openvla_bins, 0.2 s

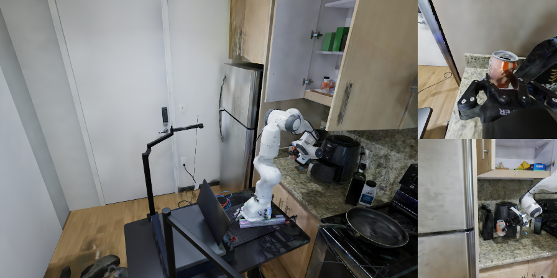R 716 112 1813, -15 4 99, 97 -17 15, 62. Camera 1013, 0 -91 -41

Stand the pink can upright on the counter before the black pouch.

124 146 139 140 132 138 66
